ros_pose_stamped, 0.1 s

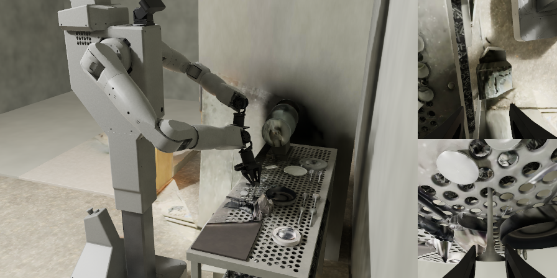R 614 -20 71, 40 -33 -86, 65 76 2, 28. L 453 272 137, -3 -18 -98, -99 14 1, 44. Base. Head 0 52. Camera 890 -1572 849, -29 90 -34, 95 30 0
right_pose: {position: {x: 0.6138, y: -0.0203, z: 0.0712}, orientation: {x: 0.338, y: 0.902, z: -0.087, w: 0.254}}
right_gripper: {position: 0.0283}
left_pose: {position: {x: 0.4530, y: 0.2718, z: 0.1373}, orientation: {x: 0.655, y: -0.750, z: 0.057, w: 0.072}}
left_gripper: {position: 0.0438}
base: {forward: 0.0000, left: 0.0000, turn_left: 0.000}
head: {pan: 0.000, tilt: 0.907}

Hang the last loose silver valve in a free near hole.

right_pose: {position: {x: 0.6078, y: -0.0156, z: 0.0673}, orientation: {x: 0.337, y: 0.912, z: -0.076, w: 0.221}}
right_gripper: {position: 0.0243}
left_pose: {position: {x: 0.4530, y: 0.2721, z: 0.1371}, orientation: {x: 0.656, y: -0.750, z: 0.056, w: 0.073}}
left_gripper: {position: 0.0440}
